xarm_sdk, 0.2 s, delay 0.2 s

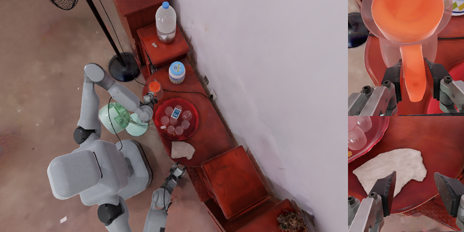R 429 -173 168, 63 32 -70, 45 -89 0, 49. L 439 377 166, 32 56 -77, 87 -50 0, 25. Camera 397 -95 1366, 10 21 -97, 91 -41 0
right.set_servo_cartesian([428.9, -173.4, 168.2, -179.9, -45.2, 26.5])
right.set_gripper_position(416)
left.set_servo_cartesian([438.9, 376.7, 165.7, -179.7, -40.1, 59.7])
left.set_gripper_position(213)

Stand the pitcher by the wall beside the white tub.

right.set_servo_cartesian([428.7, -173.5, 168.2, -179.9, -45.2, 26.5])
right.set_gripper_position(422)
left.set_servo_cartesian([454.6, 372.4, 181.7, -179.8, -40.2, 57.1])
left.set_gripper_position(0)
